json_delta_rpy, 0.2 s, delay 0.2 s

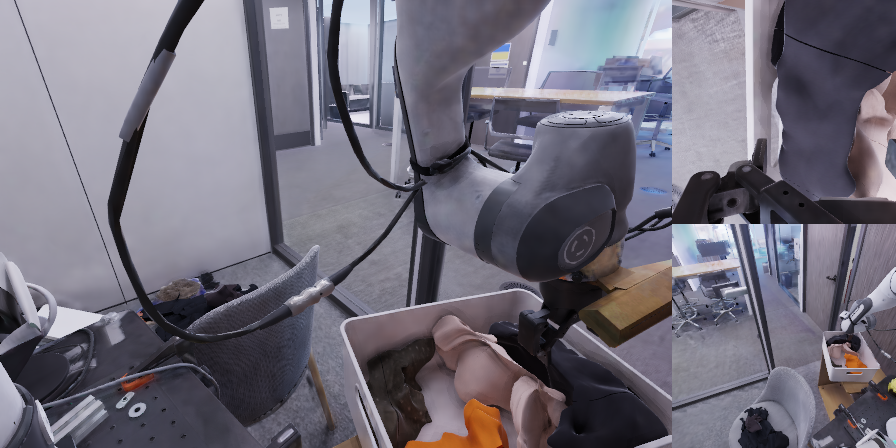R 588 -281 171, 26 -15 -95, -82 49 -30, 86. Camera 96 -289 545, 65 63 -42, 68 -73 -3

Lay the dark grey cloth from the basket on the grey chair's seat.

{"arm": {"position": {"x": -0.5, "y": 0.7, "z": -16.0}, "rotation": {"roll": 0.1, "pitch": 0.1, "yaw": -0.5}}}
